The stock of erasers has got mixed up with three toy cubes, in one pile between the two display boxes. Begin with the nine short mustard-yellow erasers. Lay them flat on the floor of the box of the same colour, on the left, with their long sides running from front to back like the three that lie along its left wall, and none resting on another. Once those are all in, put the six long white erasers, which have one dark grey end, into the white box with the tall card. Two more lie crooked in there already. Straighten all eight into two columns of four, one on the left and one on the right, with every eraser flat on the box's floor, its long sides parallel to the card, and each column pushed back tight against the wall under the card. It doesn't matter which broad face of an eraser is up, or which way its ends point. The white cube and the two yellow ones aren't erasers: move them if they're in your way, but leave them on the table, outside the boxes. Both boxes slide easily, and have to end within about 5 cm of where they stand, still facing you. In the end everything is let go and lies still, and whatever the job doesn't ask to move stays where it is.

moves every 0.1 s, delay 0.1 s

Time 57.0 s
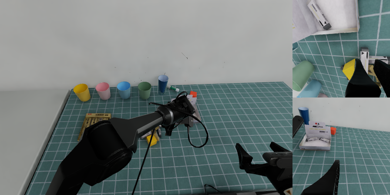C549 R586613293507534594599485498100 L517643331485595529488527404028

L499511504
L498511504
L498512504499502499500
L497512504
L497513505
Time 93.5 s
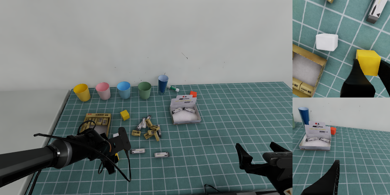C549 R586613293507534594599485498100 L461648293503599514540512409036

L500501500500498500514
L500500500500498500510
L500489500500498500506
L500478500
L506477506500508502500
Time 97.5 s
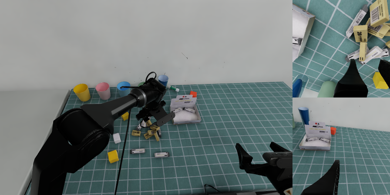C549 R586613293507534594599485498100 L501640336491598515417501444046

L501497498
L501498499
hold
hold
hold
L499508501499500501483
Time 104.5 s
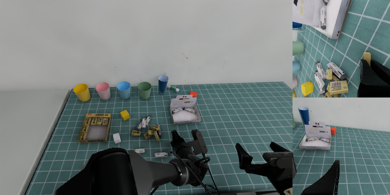C549 R586613293507534594599485498100 L530651311500576565537560429009

L505503497
L505503497
L505503497
L505503497
L504503498500501500504
L502502498500501500490
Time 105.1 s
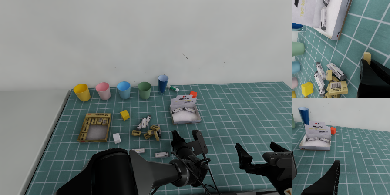C549 R586613293507534594599485498100 L530651311501575566537561430009

L501502498
L501502498
L500502498
L500502498499501500504
L500502499
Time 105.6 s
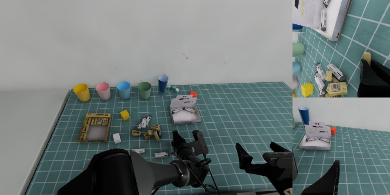C549 R586613293507534594599485498100 L531651311501575566537561430009

L500502499499501500490
L500502499499501500514
L500501499499501500509
L499496495499500501506
L496487493
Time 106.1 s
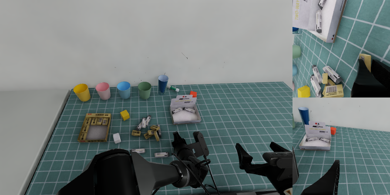C549 R586613293507534594599485498100 L532653310504576564535559428019

L494482494502497501500
L494479496502497500500
L493478501496496500500
L492479504489495499500
L493481507483495499500
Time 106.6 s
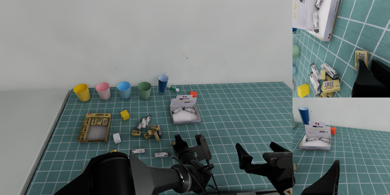C549 R586613293507534594599485498100 L532651305503580559534555424018

L494482510480494498500
L496483511479495497500
L497484510479495497500
L496485509478495498500
L494485508478496499500
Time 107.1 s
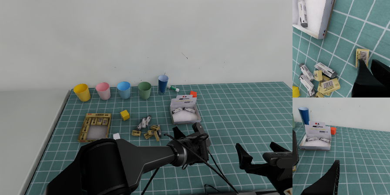C549 R586613293507534594599485498100 L532648307504593536540532414018

L493488507477496499500
L493490506476497500500
L494490506481497500500
L493490505485498500500
L493491504492499500500
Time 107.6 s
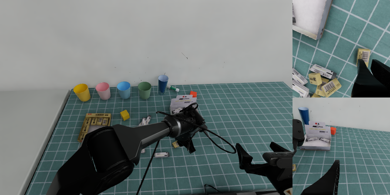C549 R586613293507534594599485498100 L532646309505600508544505410018

L495491503496499500500
L496491502
L496491503
L496491503
L496491503
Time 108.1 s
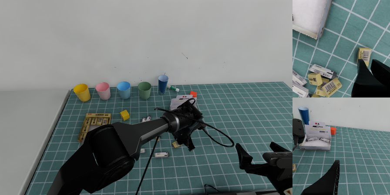C549 R586613293507534594599485498100 L531646309505600504544501410018

L497493502
L498494502
L499496502
L500496501
L500497500
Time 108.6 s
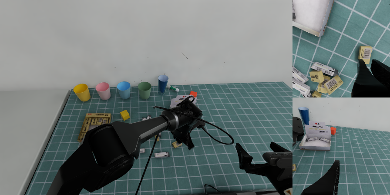C549 R586613293507534594599485498100 L530645310505600503545500411018

L501498500
hold
hold
hold
L500509498499501502520
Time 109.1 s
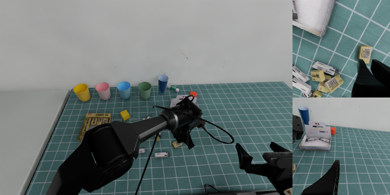C549 R586613293507534594599485498100 L530644310505600503545500411018

L501515497498502503520
L501520496498502503510
L500521495498503504500
L500519495498502503500
L500516495498502503500
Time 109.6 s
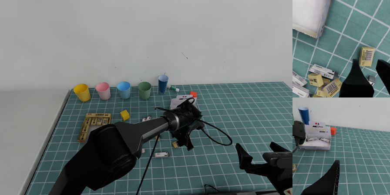C549 R586613293507534594599485498100 L530648310502600501544500410037

L502514496498502502500
L502513496498502502500
L502513496499502502500
L501513496499502502500
L501510496
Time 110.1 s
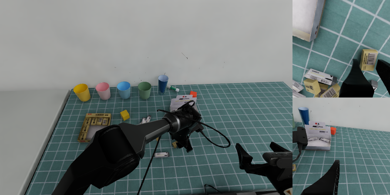C549 R586613293507534594599485498100 L530652309501600499543499410037

L502507497
L502505497
L502505497
L502505497
L502504497
L501504497
